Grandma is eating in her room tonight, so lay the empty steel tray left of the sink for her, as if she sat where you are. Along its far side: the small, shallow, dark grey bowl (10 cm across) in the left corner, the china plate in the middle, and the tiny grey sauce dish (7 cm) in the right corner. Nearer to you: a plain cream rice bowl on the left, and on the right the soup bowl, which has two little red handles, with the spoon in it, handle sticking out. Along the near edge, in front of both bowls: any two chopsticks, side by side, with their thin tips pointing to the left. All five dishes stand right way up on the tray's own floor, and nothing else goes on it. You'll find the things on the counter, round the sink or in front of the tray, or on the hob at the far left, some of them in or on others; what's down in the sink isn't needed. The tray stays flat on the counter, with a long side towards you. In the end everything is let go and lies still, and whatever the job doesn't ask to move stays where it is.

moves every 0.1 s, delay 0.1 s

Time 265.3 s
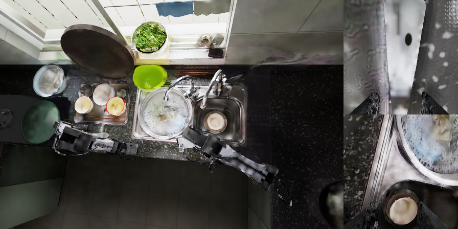C574 R482750275465592519482473595036 L313788286500600501505499600040

L501505499
L501504499
L502504499
L502504499
L502504499
L502504499
L502504499
L502504499
L503504499
L503504499
L503504500
L503504500
L503504500
L503504500499501499461
L503504500499501499461
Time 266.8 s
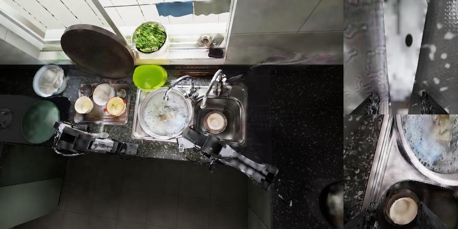C574 R482750275465592519482473595036 L313789286500600500505500600029

L502505499499501499483
L503505500500501498484
L504505500500501498484
L505505500499501498484
L507492499499501496490
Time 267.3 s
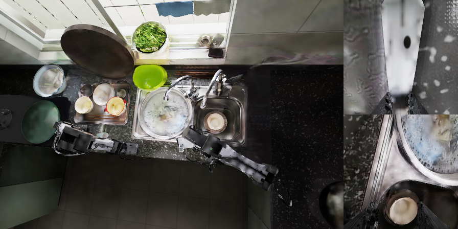C574 R482750275465592519482473595036 L313789286499600500505500600017

L510480498499501495490
L515462503500509495490
L518445510502517495490
L527437530507534497490
L539439544510547497490
L553450550512557495490
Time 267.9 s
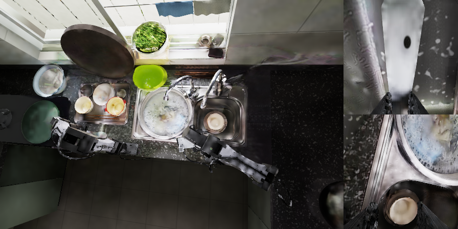C574 R482750275465592519482473595036 L318778290502600501527498596017

L556457549513560494490
L553459545515561495490
L551458543517561496490
L551456540520561497490
L553454537522561496490
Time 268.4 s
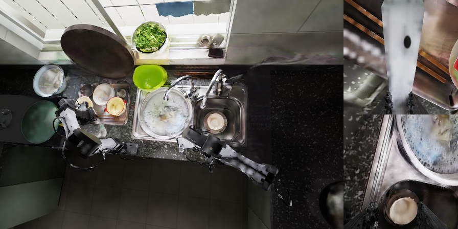C574 R482750275465592519482473595036 L335767309513599509587484547017

L555452534525560496490
L557450531528559496490
L558452536531558497490
L558454541534556497490
L561456546535554495490
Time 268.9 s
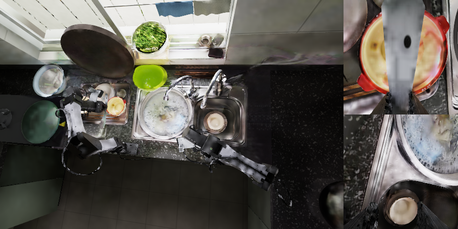C574 R482750275465592519482473595036 L354756324529594520592478469017

L563458550536551494490
L563462553534545493490
L563466553532540493490
L542485538523526494490
L522502523516514495490
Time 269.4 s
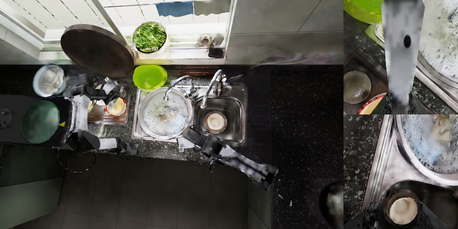C574 R482750275465592519482473595036 L377750341549584524555492417017

L506508510509505496490
L502511502504502496490
L501500504505501496490
L501493506505500496490
L501490506505500496490
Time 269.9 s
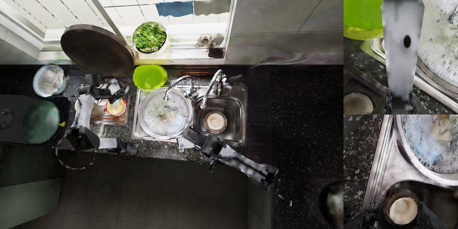C574 R482750275465592519482473595036 L381756343552582524547496412017

L501490505504500496490
L501490504504500496490
L502490503503500496490
L502490503503500496490
L502490503503500496490
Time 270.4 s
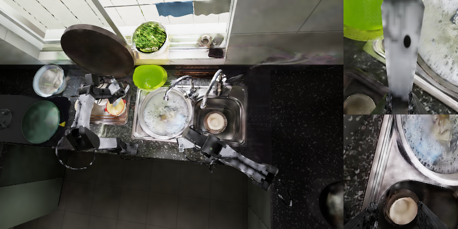C574 R482750275465592519482473595036 L380756344552582525547497412017

L502490503503500496490
L502490503503499496490
L502490503503499496490
L502491503502499497490
L501491502502499497490
L501491502502499497490
L501491502502499497490
L501491502502499497490
L501492502502499497490
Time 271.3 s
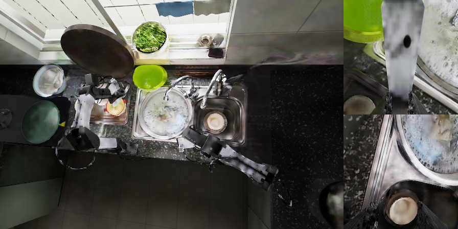C574 R482750275465592519482473595036 L381755344553581526547497412017

L501492502
L501493502
L500494502
L500494502
L500494502
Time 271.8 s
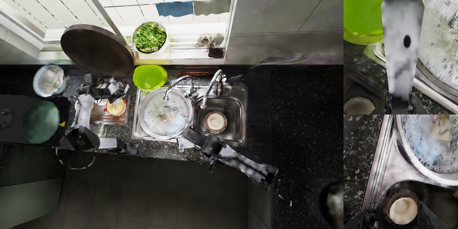C574 R482750275465592519482473595036 L381755344555580526547497412017

L500494502
L500494502
L500494502
L500494502
L500494502
L500494502
L500495502
L500495502
L500495501
L500495501
L500495501
L500495501
L498499502503500501490
L497504502504500501490
L495511501503500501490
L494520498
L495525494
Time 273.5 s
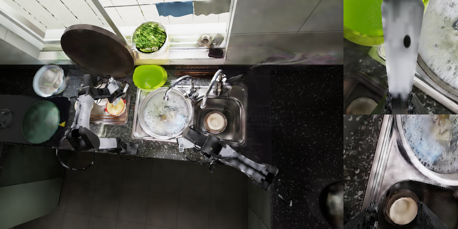C574 R482750275465592519482473595036 L380755345555579529548499412017

L496526493
L497522494
L497520495
L498517496
L498515495500502500490
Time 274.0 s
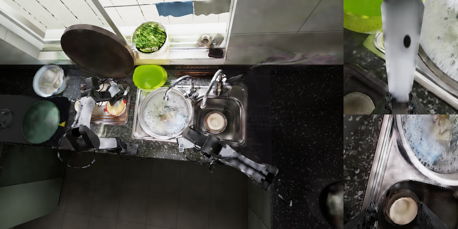C574 R482750275465592519482473595036 L378762343554579529549498413017

L499513495
L500512495
L501512494
L501511494498502500490
L501510494
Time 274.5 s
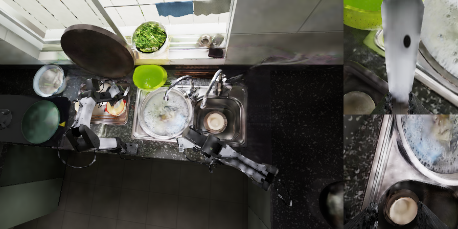C574 R482750275465592519482473595036 L377764343554578530549499413017

L501510495
L501510495
L501510495
L501510495
L501510495
L501509495
L501506497
L500504498
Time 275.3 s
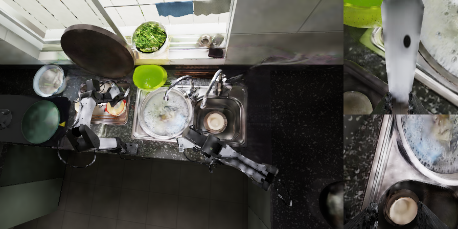C574 R482750275465592519482473595036 L378765342555579529547499412017

L500504499
L500504499
L500504499
L500504499
L500504499
L500504499
L500503499
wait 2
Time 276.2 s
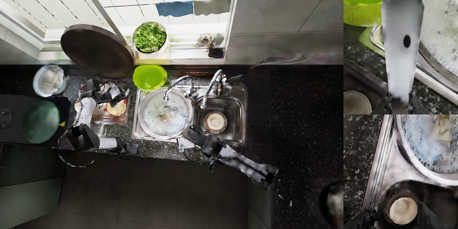C574 R482750275465592519482473595036 L377766342555579528547498412017

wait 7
L501500499499500500520
L501500499499500500520
L501500499500500500517
hold
hold
L500497501
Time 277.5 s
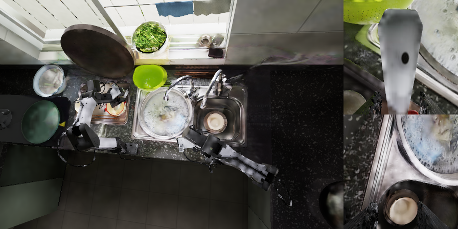C574 R482750275465592519482473595036 L378767342555579527547497412036

L499485497500500500500
L498473492499500500500
L487459488496494503500
L477446486495489507500
L460439481492474509500
L448441475488461511500
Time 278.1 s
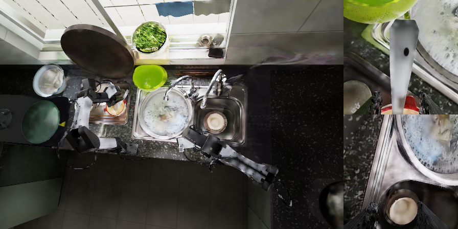C574 R482750275465592519482473595036 L374758340552581528552496415036

L443448470486451509500
L442454470486447508500
L444457470488446507500
L445458471490445507500
L447459474492449506500
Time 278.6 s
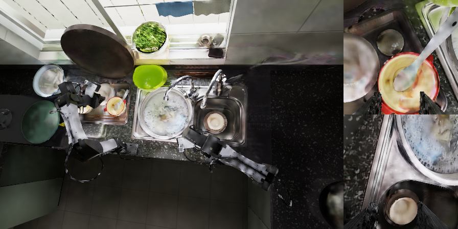C574 R482750275465592519482473595036 L350738332522588541593494463036

L448460477493452505500
L453462480496461504500
L459467484497469503500
L470477487498479502500
L479481490499486503500
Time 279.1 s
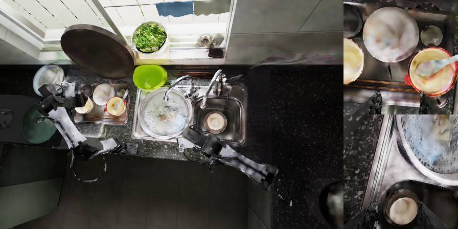C574 R482750275465592519482473595036 L336726327502590544600495505036

L485489495500491504500
L485493501501493505500
L487494501501495505500
L487494501501495506500
L488493500501495506500
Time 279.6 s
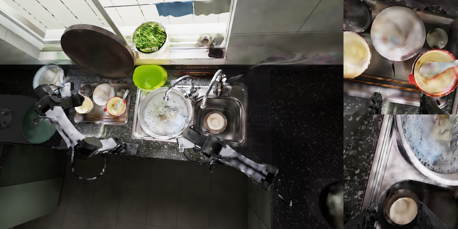C574 R482750275465592519482473595036 L333725326501590543599494511036

L489493500502496506500
L489493500501496506500
L489493500501496506500
L490493500501496506500
L490493500501496506500
L490493500501496506500
L490493500501496505500
L490493500501496505500
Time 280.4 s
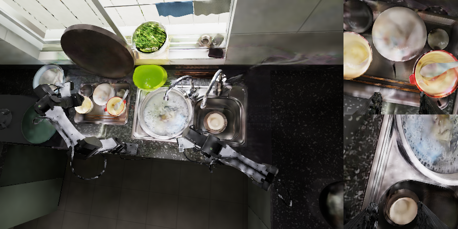C574 R482750275465592519482473595036 L332725326500590543599494512036

L491493500501496505500
L492493500502497505500
L492493500502497505500
L493493500502497504500
L493493499501497504500
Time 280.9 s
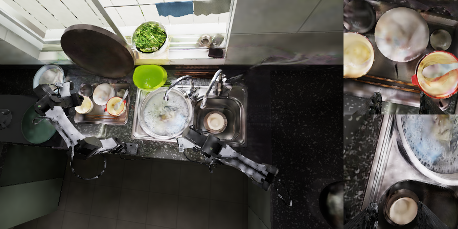C574 R482750275465592519482473595036 L332725327499590543599495513036

L494493499501497504500
L493493499501497504500
L493493499501497504500
L494493499501498504500
L494493499501498504500
L494493499501498504500
L494493499501498504500
L494493499501498504500
L494493500501498503500
L495493500502498503500
L497494500502498502500
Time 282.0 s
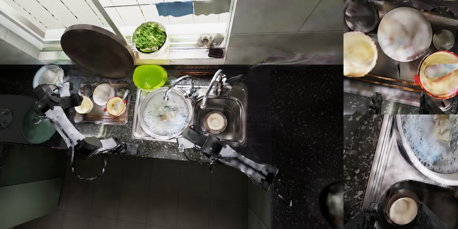C574 R482750275465592519482473595036 L331724326496590543599498514036

L498497500
L498497500
L498497500
L499497500
L499497500
L499497500
L499497500
L499497500
L499497500
L500497500
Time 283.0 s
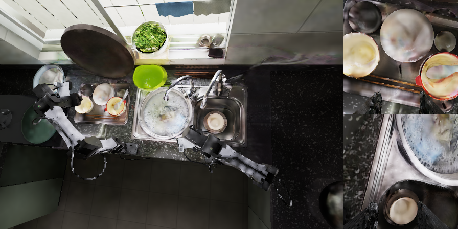C574 R482750275465592519482473595036 L330724327495590543599498515036

L500497499
L500498499
L500498499
L500498499
L500498499
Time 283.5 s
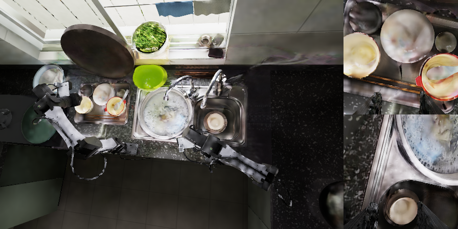C574 R482750275465592519482473595036 L330724327495590544599498515036

L501498499
L501498499
L501498499
L501498499
L501498500
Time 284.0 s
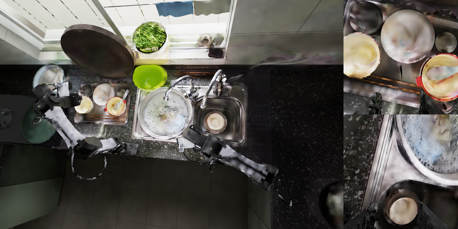C574 R482750275465592519482473595036 L330724327495590544599498515036

L501498500
L501498499
L501498499
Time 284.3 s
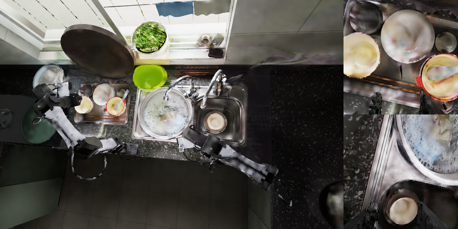C574 R482750275465592519482473595036 L330724327495590544599498515036

done
